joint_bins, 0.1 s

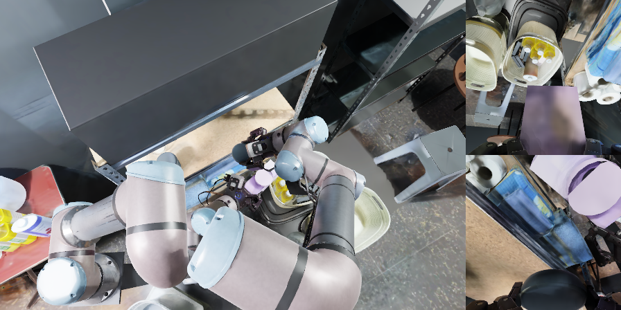R joints 59 -97 139 -114 -54 -117, 383 -197 111, 10 63 -77, -99 16 0, 72. L joints 4 -43 131 -221 -63 -26, 294 -238 -22, 50 -58 -64, 75 66 0, 55. Camera 14 -145 1057, 36 -2 -93, -5 -100 0

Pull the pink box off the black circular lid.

131 127 129 122 130 136 93 128 128 128 128 128 128 44
